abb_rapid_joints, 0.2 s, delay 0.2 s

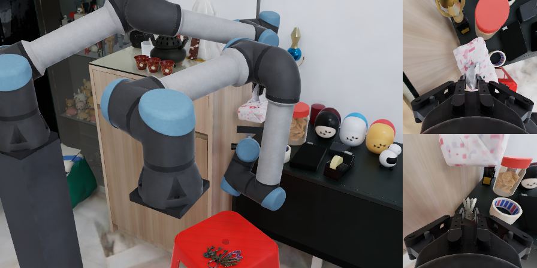R joints -198 -3 100 -242 -56 -21, 656 -180 222, 82 32 -47, 36 -93 0, 26. L joints -218 -20 37 -104 -84 -13, 781 -152 411, 3 11 -99, -42 -90 -11, 21. Camera -674 -705 1048, 77 43 -48, 48 -87 0
T_ROB_R: MoveAbsJ [-198.0,-3.0,99.9,-242.4,-55.8,-21.4], vmax, fine, tool0;
T_ROB_R: g_MoveTo 25.9;
T_ROB_L: MoveAbsJ [-217.8,-20.4,37.0,-104.1,-83.9,-13.0], vmax, fine, tool0;
T_ROB_L: g_MoveTo 20.9;

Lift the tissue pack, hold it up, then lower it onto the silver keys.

T_ROB_R: MoveAbsJ [-197.2,-2.2,97.5,-241.1,-56.3,-20.9], vmax, fine, tool0;
T_ROB_R: g_MoveTo 0.0;
T_ROB_L: g_MoveTo 0.0;
